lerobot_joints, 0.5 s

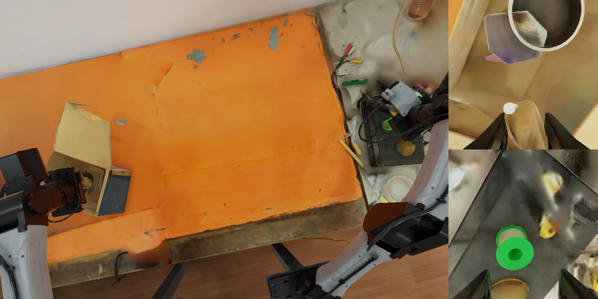R joints -42 137 134 -74 0 -70, 378 -577 110, 15 -15 -98, 44 -88 20, 50. L joints 7 109 101 -70 0 -80, 404 276 162, 20 2 -98, 98 -5 20, 28. Camera 307 -84 890, 13 -1 -99, -23 -97 -2
{"right_j1.pos": -42.4, "right_j2.pos": 137.5, "right_j3.pos": 133.6, "right_j4.pos": -74.2, "right_j5.pos": 0.4, "right_j6.pos": -69.6, "right_grip.pos": 51, "left_j1.pos": 6.6, "left_j2.pos": 109.1, "left_j3.pos": 101.1, "left_j4.pos": -70.4, "left_j5.pos": 0.3, "left_j6.pos": -80.5, "left_grip.pos": 29}

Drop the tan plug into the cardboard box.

{"right_j1.pos": -42.4, "right_j2.pos": 137.5, "right_j3.pos": 133.6, "right_j4.pos": -74.2, "right_j5.pos": 0.4, "right_j6.pos": -69.6, "right_grip.pos": 51, "left_j1.pos": 6.6, "left_j2.pos": 109.1, "left_j3.pos": 101.1, "left_j4.pos": -70.3, "left_j5.pos": 0.1, "left_j6.pos": -80.5, "left_grip.pos": 51}
